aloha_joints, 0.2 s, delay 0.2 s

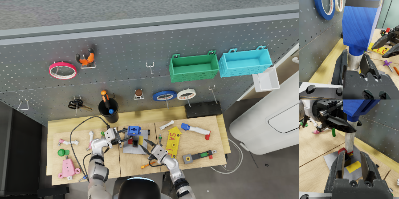R joints -13 -9 25 27 7 -19 32, 274 27 144, 54 82 -18, 83 -55 0, 28. L joints -40 23 -15 79 -28 -54 -73, 318 86 163, 45 -89 -11, -89 -43 -15, 24. Camera 75 -10 1257, 36 2 -93, 8 -100 1
[-0.691, 0.405, -0.265, 1.378, -0.491, -0.935, -1.275, 0.29, -0.234, -0.149, 0.434, 0.467, 0.124, -0.329, 0.557, 0.34]

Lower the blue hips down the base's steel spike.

[-0.699, 0.390, -0.264, 1.442, -0.481, -0.964, -1.272, 0.00, -0.234, -0.149, 0.434, 0.467, 0.124, -0.329, 0.557, 0.33]
